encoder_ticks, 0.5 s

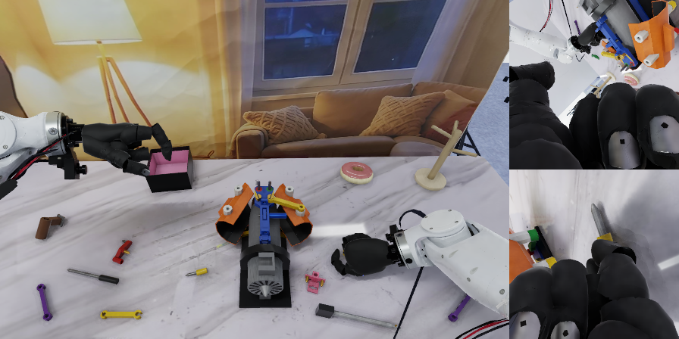R joints -51 -50 29 -45 -140 -2 -71, 487 -234 12, 61 16 -78, 7 -99 -15, 12, tips -44 -124 186, -44 -146 200, -50 -116 104, -25 -109 113, -14 -106 108. L joints 38 -37 -41 -71 -31 -32 -55, 486 180 328, -47 -81 -36, 88 -43 -20, 42, tips -28 111 211, -14 155 213, -23 116 122, -2 109 119, 11 106 111. Camera 88 -19 703, 71 2 -70, 1 -100 -2
1471,1479,2373,1531,459,2026,1241,12,-44,-124,186,-44,-146,200,-50,-116,104,-25,-109,113,-14,-106,108,2485,1627,1578,1245,1700,1680,1427,42,-28,111,211,-14,155,213,-23,116,122,-2,109,119,11,106,111

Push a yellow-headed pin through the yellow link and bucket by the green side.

1472,1501,2377,1498,463,2006,1242,28,-54,-114,189,-44,-146,199,-50,-116,104,-25,-109,113,-14,-106,108,2485,1627,1578,1245,1700,1680,1427,45,-28,111,211,-14,155,213,-23,116,122,-2,109,119,11,106,111
